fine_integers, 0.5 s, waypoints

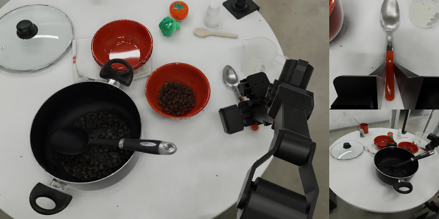R 460 -307 15, 48 4 -88, 7 -100 -1, 12. Camera 144 -5 764, 44 -12 -89, -27 -96 0
45979,-30726,1459,-30189,-1006,-7736,1172

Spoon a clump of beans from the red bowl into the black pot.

45930,-30731,3162,-30189,-1040,-7803,0
